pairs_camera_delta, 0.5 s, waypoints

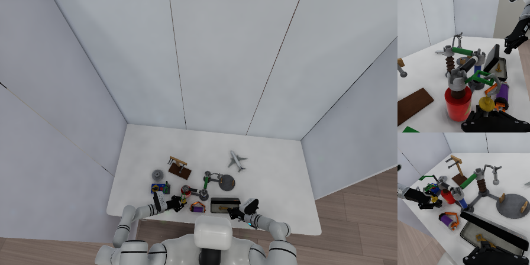R 164 419 1214, -57 3 82, 77 -34 54, 0. L -83 391 1272, 78 -1 62, 35 84 -42, 14. Camera 1349, -1 -46 -89

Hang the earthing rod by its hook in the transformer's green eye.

R: position x=+0 y=+0 z=+0 rotation rx=+0.0 ry=+0.1 rz=+0.0 | L: position x=+0 y=-1 z=+0 rotation rx=+0.1 ry=+0.1 rz=+0.0 grip=+20
